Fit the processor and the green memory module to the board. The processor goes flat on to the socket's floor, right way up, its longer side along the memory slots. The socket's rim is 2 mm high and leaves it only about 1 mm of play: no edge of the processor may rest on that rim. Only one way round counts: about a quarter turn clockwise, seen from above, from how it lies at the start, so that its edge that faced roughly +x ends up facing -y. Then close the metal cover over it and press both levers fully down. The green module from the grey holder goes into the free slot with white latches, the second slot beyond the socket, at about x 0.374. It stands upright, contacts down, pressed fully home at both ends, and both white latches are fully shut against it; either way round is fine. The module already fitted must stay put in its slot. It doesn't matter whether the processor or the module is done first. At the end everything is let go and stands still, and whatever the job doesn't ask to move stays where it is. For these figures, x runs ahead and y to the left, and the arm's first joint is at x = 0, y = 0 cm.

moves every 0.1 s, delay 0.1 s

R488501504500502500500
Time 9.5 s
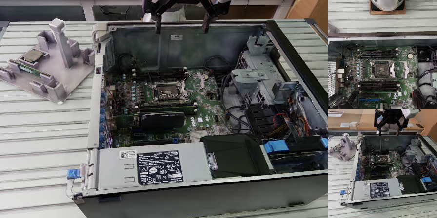C551 R514570354499600507599501511087

R477502509500503500500
R455504516499506500495
R444505521498508500495
R433506524498510500492
R434506525498509500500
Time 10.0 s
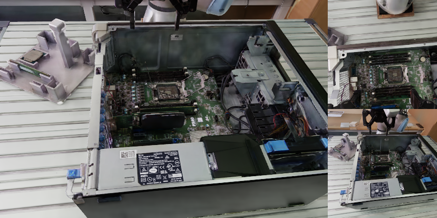C551 R498572359499600506600501503082

R433506524499509500493
R432506525499509500500
R432506524499509500493
R432506525498509500500
R433506525498510500493
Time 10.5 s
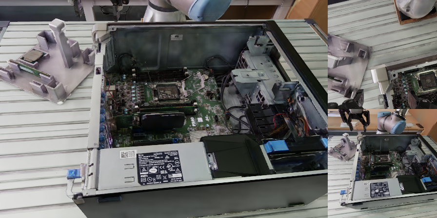C551 R467574370500600504599500489073

R432506525498510500500
R432506525499509501493
R431505524499509501500
R432506524499509500494
R431507524498510500500
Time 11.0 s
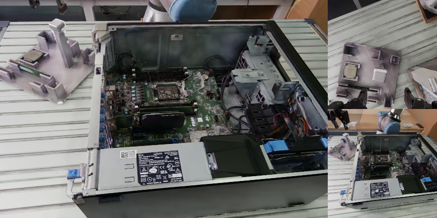C551 R437577380500600502597500475064

R438515522498509500494
R445522520498509501500
R461539514499505500500
R473550510
R489556504
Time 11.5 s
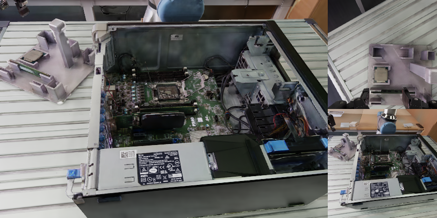C551 R413588389500600500593500463058

R495552502
R500538500
R500528500
R500512500
R500506500
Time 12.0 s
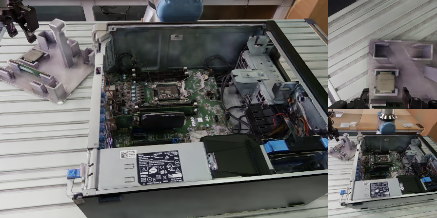C551 R411606389500600500593499463058

hold
hold
R501510501
R503521502500501500500
R503526502
R502522502
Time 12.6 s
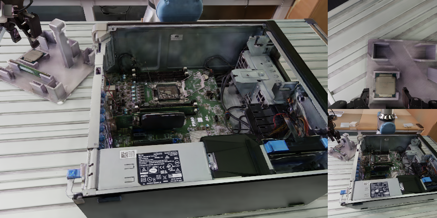C551 R411611390500600500593499463058

R501516501
R501515501
R500513500
R500513500
R500508500
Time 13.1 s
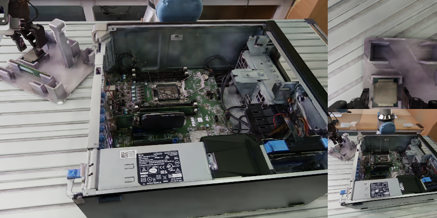C551 R412619390500600500593499462058

R500504500
hold
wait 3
R500499500500500500495
R500498500500500500495
R500498500500500500491
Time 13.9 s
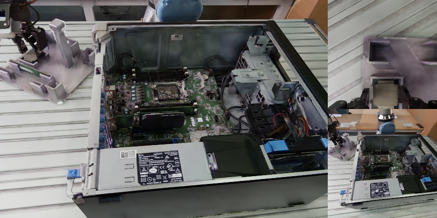C551 R412620390501600500593499462056

R499498500500500501495
hold
hold
hold
hold
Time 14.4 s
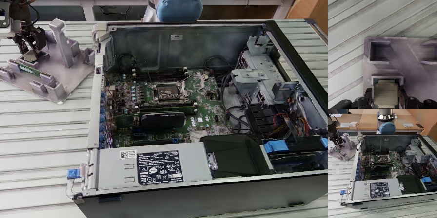C551 R411620390500600500593500462048

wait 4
R500500500500500500483
R500500500500500500483
R500500500500500500485
R500500500500500500490
R500500500500500500490
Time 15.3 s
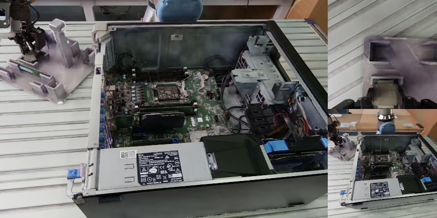C551 R412620390500600500593500462042

R500500500500500500490
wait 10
R500499500
R500498500
R500495500
R500492500
R499485500
R499479500
R499466500500502500490
